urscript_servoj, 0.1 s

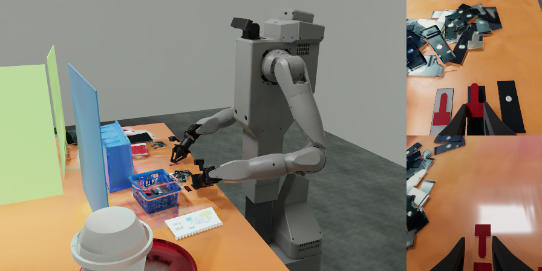R joints 20 -28 14 111 -37 -33 -5, 458 -170 26, 70 36 -62, 27 -93 -23, 27. L joints -4 37 -21 -98 0 3 60, 431 131 26, 11 -82 -56, -99 -9 -7, 18. Camera 954 1706 883, -32 -88 -34, -94 34 0
servoj([0.3426, -0.4890, 0.2418, 1.9431, -0.6500, -0.5685, -0.0937]) # right
rq_move(178) # right
servoj([-0.0701, 0.6469, -0.3746, -1.7029, 0.0044, 0.0486, 1.0454]) # left
rq_move(205) # left

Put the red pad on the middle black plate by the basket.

servoj([0.3525, -0.4648, 0.2384, 1.9456, -0.6524, -0.5699, -0.1273]) # right
rq_move(176) # right
servoj([-0.0736, 0.6470, -0.3750, -1.6844, 0.0064, 0.0261, 1.0453]) # left
rq_move(218) # left
